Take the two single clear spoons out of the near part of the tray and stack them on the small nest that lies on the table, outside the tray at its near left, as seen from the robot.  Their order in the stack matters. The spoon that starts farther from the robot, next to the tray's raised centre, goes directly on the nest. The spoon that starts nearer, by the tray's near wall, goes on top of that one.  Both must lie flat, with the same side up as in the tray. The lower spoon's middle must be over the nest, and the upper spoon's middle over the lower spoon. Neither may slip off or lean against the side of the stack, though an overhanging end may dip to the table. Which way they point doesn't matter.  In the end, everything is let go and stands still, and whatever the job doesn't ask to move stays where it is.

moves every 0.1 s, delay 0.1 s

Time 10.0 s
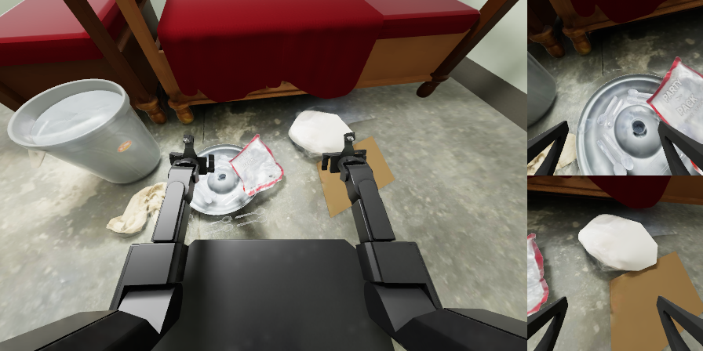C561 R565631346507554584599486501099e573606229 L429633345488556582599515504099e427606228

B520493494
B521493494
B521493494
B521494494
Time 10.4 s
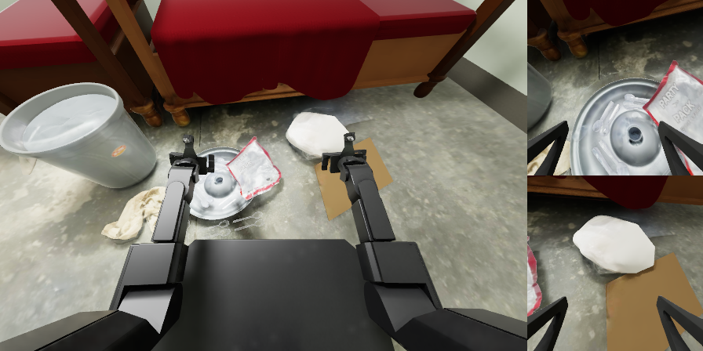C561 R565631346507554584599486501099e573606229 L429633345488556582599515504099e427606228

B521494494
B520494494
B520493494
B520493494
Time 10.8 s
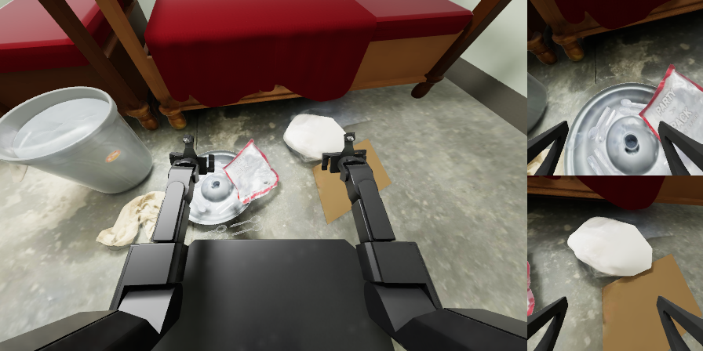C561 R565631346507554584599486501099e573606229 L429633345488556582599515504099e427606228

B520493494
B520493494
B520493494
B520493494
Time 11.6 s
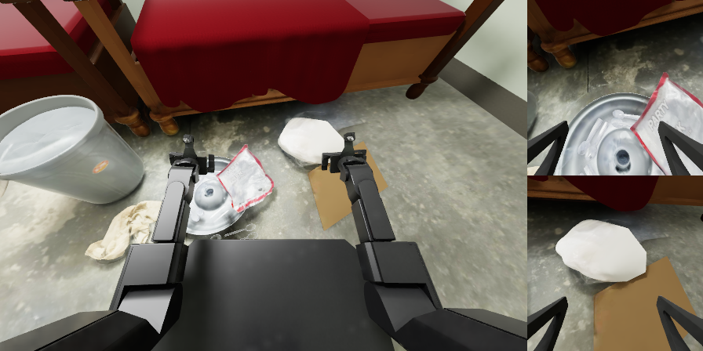C561 R565631346507554584599486501099e573606229 L429633345488556582599515504099e427606227

B506498499
hold
hold
hold
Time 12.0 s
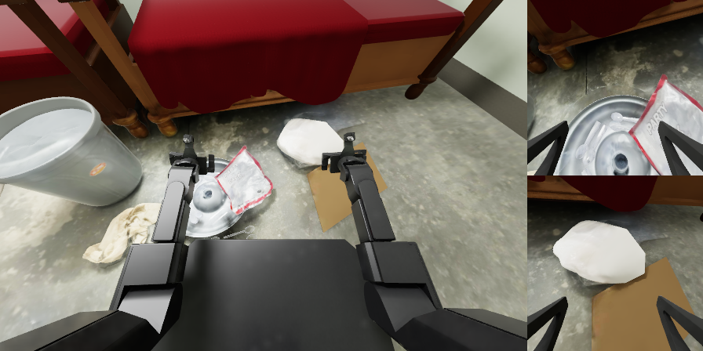C561 R565631346507554584599486501099e573606229 L429633345488556582599515504099e426606228

L501505496497503501500
L501510492495505501500
L499517487492508502486
L500526481489511503486
L501531477487513504482
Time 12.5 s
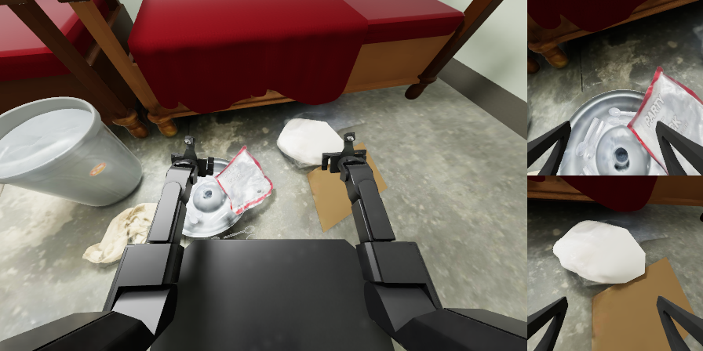C561 R565631346507554584599486501099e573606229 L430636343494561579599516494089e423605227

L500534475485513504491
L500534476485513504484
L500533476486513504490
L500534476486513504484
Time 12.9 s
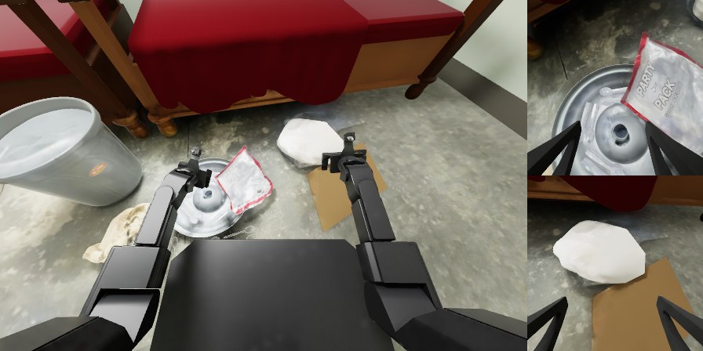C561 R565631346507554584599486501099e573606229 L432647335505574567595518473067e415603226

L500534476486513504490
L499532477486513503484
L499530479486513503490
L497527484487513504484
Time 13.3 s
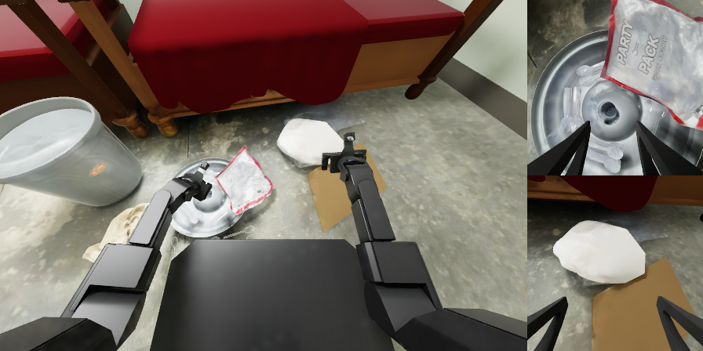C561 R565631346507554584599486501099e573606229 L433659326513585552588515454050e410600227

L498527485487513504490
L498530483486512504486
L498532481486512504492
L498532482489509503495
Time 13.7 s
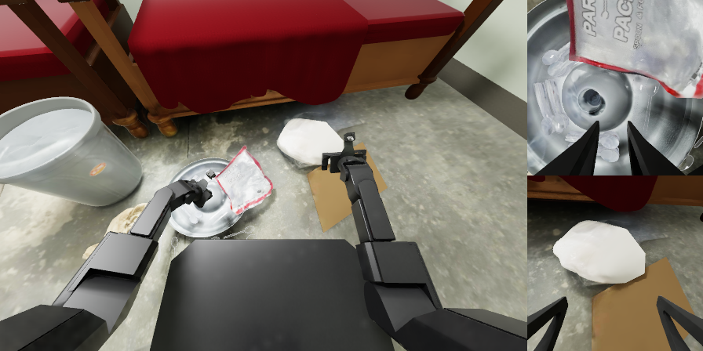C561 R565631346507554584599486501099e573606229 L435671318518594531575507435028e406597234

L496529484493506503500
L496525485494504502500
L498520487495504502500
L499513494497503502500
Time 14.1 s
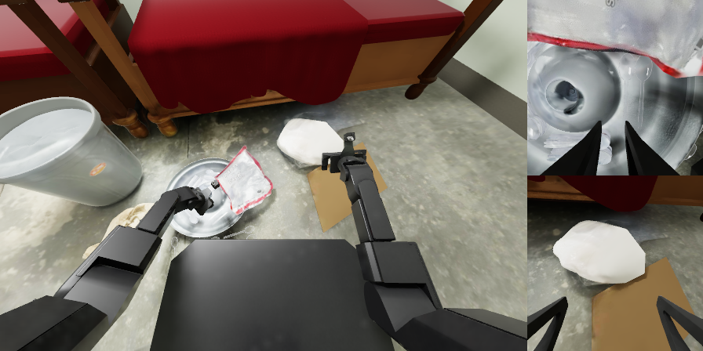C561 R565631346507554584599486501099e573606229 L434681311517596520569503428025e406597238

L501510496498503501500
L501510497498502500500
L502509497498502500500
L503508497498502501500
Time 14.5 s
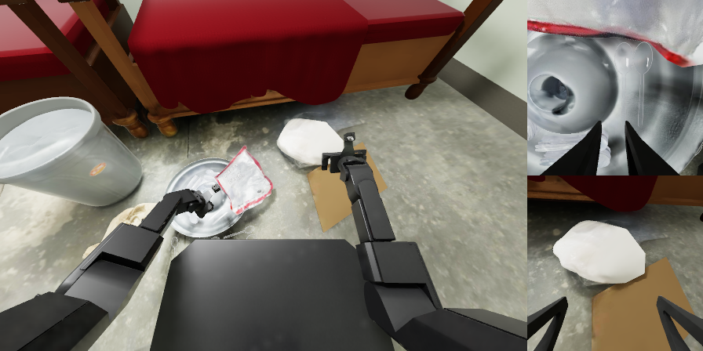C561 R565631346507554584599486501099e573606229 L433685309517597517567502426025e406596240

L504507497498502500500
L505507497498502500500
L503508498
L504505499
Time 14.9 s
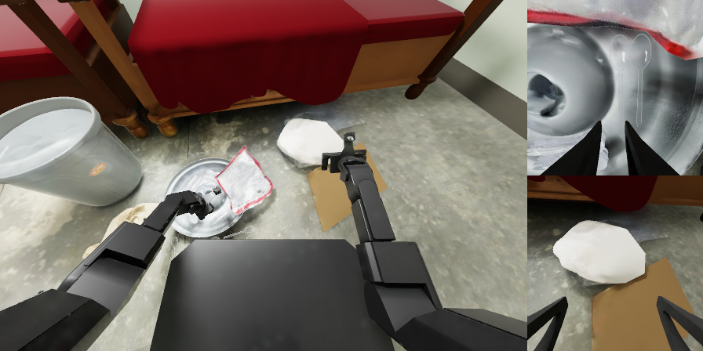C561 R565631346507554584599486501099e573606229 L433688308516598515566500425025e407596241

L504502500
L503500501
L503500501
L503500501
L503500501
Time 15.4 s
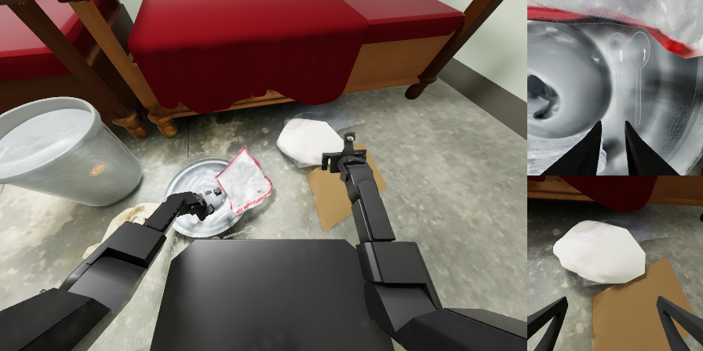C561 R565631346507554584599486501099e573606229 L434689307516598514565500424025e407596242

L501500501
hold
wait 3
L502508499499499500500
L504514497499497500500
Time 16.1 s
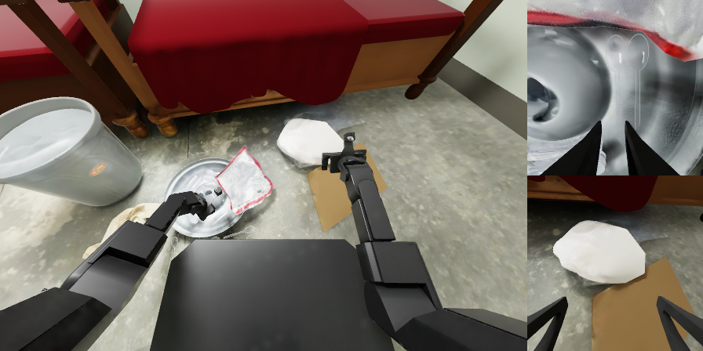C561 R565631346507554584599486501099e573606229 L434689307516598514565500424025e407596242

L506514496499497500500
L505513495499498500500
L501511497
L500510498499498500500
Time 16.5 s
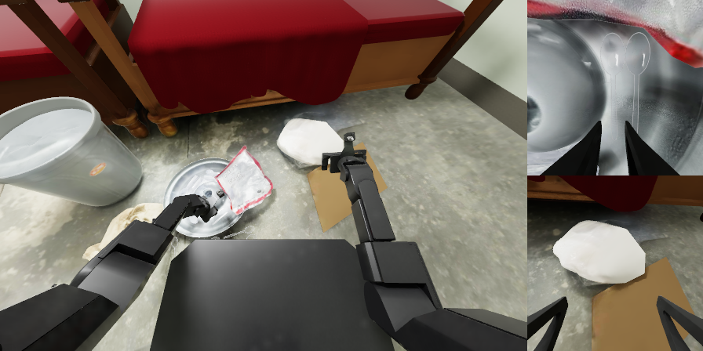C561 R565631346507554584599486501099e573606229 L436695306516598514567499426025e411597244

L501507499
L501507498
L501507499
L500508499
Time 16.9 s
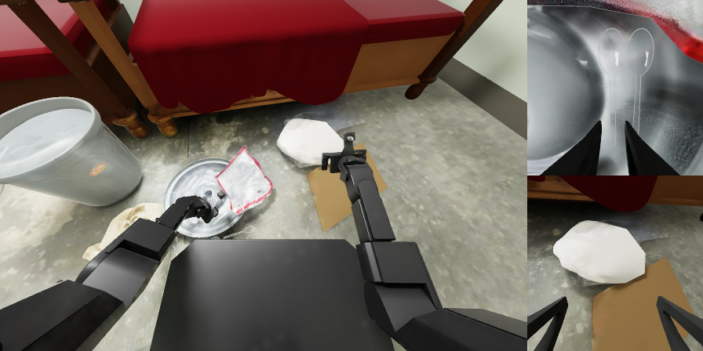C561 R565631346507554584599486501099e573606229 L436698306516598514568499427025e412598246

L500508499
L500505498
L500502498
hold
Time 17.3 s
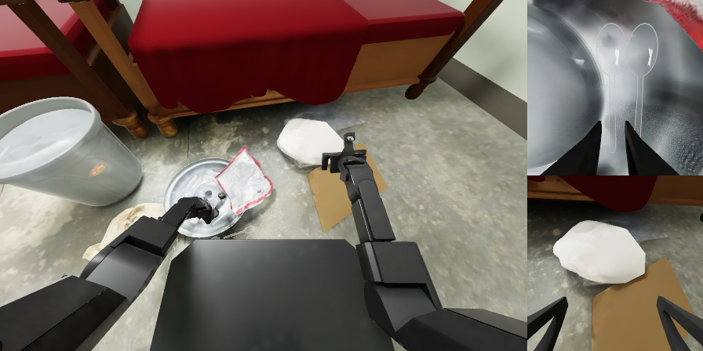C561 R565631346507554584599486501099e573606229 L436700306516598514568499427025e413597248

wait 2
L500502500
L501504500
L500505499
L501505500
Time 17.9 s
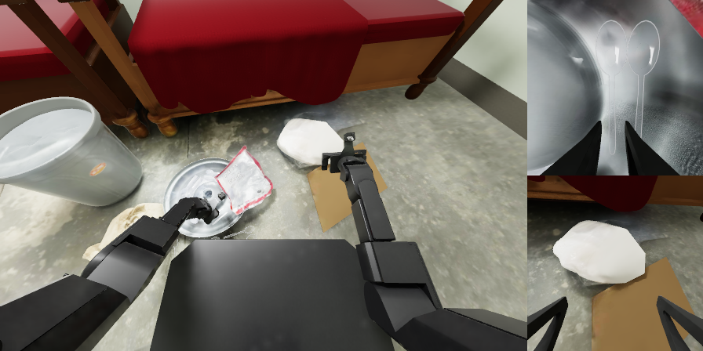C561 R565631346507554584599486501099e573606229 L436701306516598514569499427025e414597249

L500504500
L500503500
hold
hold
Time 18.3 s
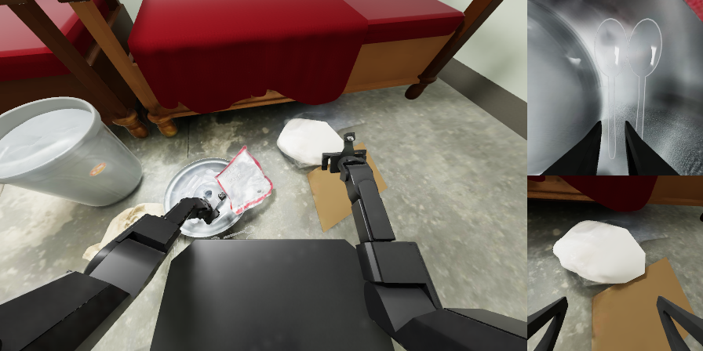C561 R565631346507554584599486501099e573606229 L436702306516598514569499427025e415597251

L500502498500500500475
L500502498500500501475
L501502497499500500488
L501502496499500500495
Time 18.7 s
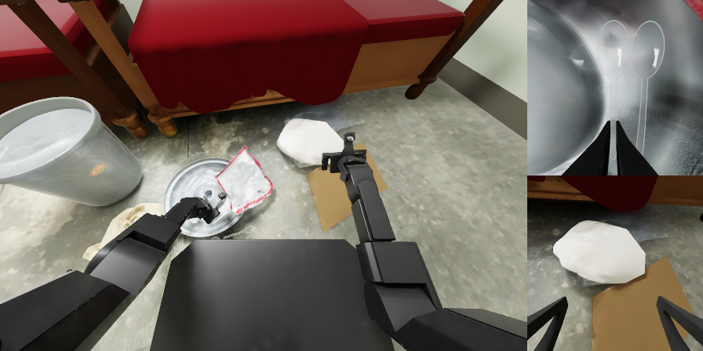C561 R565631346507554584599486501099e573606229 L436702307516598515569500427006e415597251

L500502497499500500495
L501501497499500500495
L500501497
L501501498
hold
L501501498
hold
L501501498
hold
L501501498
L501501498
L501501498
L501501498
L501501498
L501501498
L496491494
L491482489
L486471486
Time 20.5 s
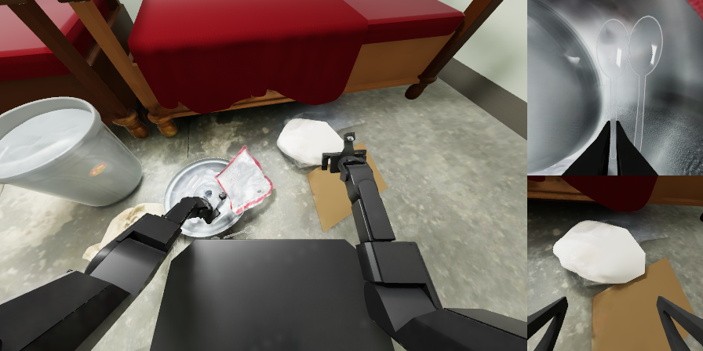C561 R565631346507554584599486501099e573606229 L437701305515598512568498427006e414597249

L477464492503498500495
L475453498505496500495
L477448496505495500495
L474460491505489500495
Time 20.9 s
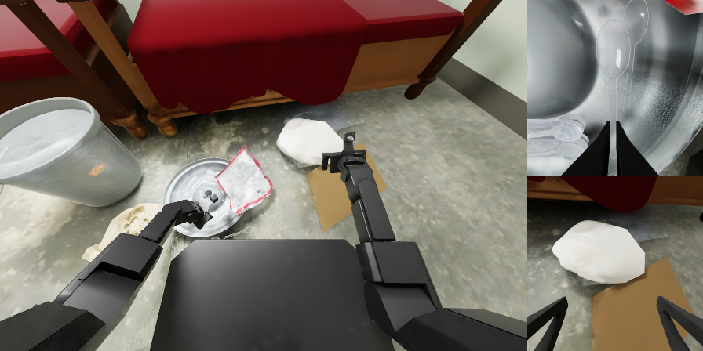C561 R565631346507554584599486501099e573606229 L430689297515598510572497430006e406597233

L472474490505484500495
L470484486503482500495
L467488482502481501495
L474491490502489502495
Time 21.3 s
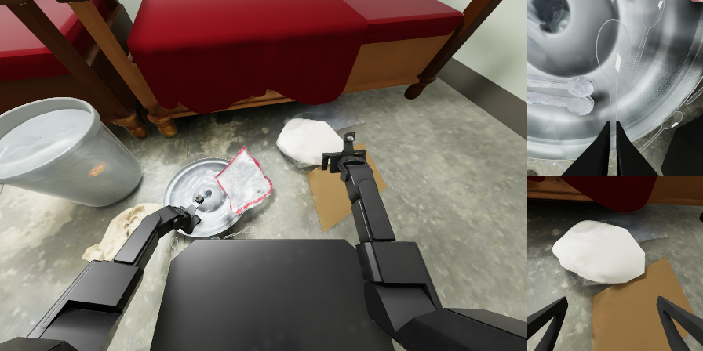C561 R565631346507554584599486501099e573606229 L421682291512598515585497447006e402596218

L476491489502489501495
L471490487502484501495
L476492488502488501495
L480495483501489500495
